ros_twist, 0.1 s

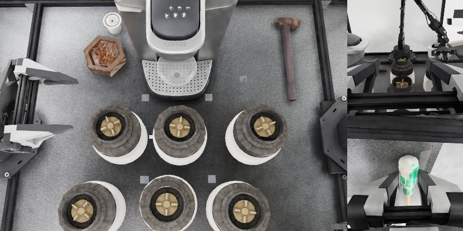R -284 -327 22, -5 37 -93, -99 -10 1, 24. L -8 179 328, -2 -99 12, -100 2 0, 71. Camera -163 -2 805, 27 2 -96, 0 -100 -2

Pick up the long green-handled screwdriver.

right_twist: {linear: {x: 0.005, y: -0.001, z: 0.097}, angular: {x: -0.04, y: -0.06, z: -0.02}}
right_gripper: {position: 0.000}
left_twist: {linear: {x: 0.000, y: 0.000, z: 0.000}, angular: {x: 0.00, y: 0.00, z: 0.00}}
left_gripper: {position: 0.071}
